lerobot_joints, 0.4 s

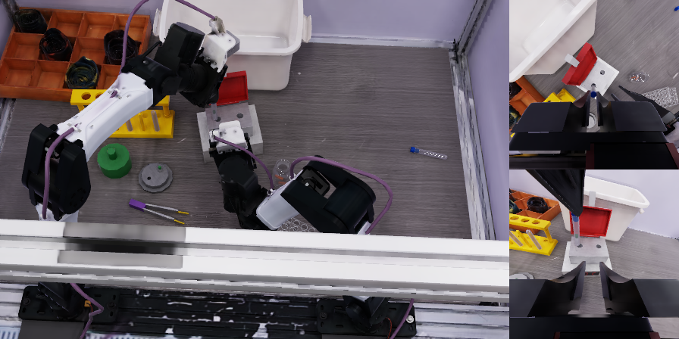R joints 54 110 42 63 47 -6, 358 -14 121, 99 14 -5, 14 -98 15, 29. L joints -31 108 98 -35 8 8, 419 32 197, 52 -48 -70, -67 -74 0, 11. Camera -391 -88 1284, 50 2 -87, 5 -100 0
{"right_j1.pos": 54.0, "right_j2.pos": 110.1, "right_j3.pos": 42.3, "right_j4.pos": 63.3, "right_j5.pos": 46.9, "right_j6.pos": -6.2, "right_grip.pos": 34, "left_j1.pos": -31.3, "left_j2.pos": 108.4, "left_j3.pos": 98.1, "left_j4.pos": -35.3, "left_j5.pos": 8.0, "left_j6.pos": 8.1, "left_grip.pos": 13}

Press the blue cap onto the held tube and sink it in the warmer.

{"right_j1.pos": 54.0, "right_j2.pos": 110.1, "right_j3.pos": 42.3, "right_j4.pos": 63.3, "right_j5.pos": 46.9, "right_j6.pos": -6.2, "right_grip.pos": 34, "left_j1.pos": -31.4, "left_j2.pos": 108.3, "left_j3.pos": 97.3, "left_j4.pos": -33.1, "left_j5.pos": 8.2, "left_j6.pos": 7.7, "left_grip.pos": 0}
